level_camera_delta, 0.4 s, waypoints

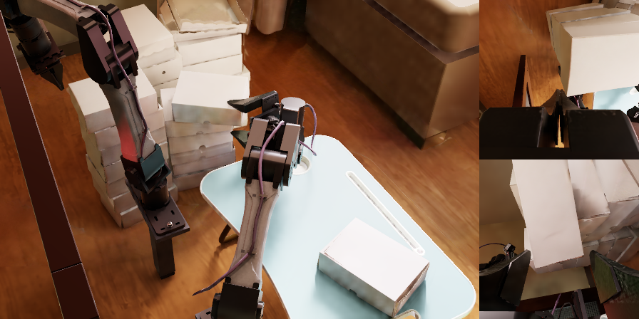R -12 1015 1214, -59 16 79, 7 99 -14, 86. L -421 866 1161, 10 96 26, 87 -22 45, 0. Camera 1341, 0 69 72, 100 0 0

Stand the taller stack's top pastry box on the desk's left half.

R502495519515499503501 L500500500500500500500
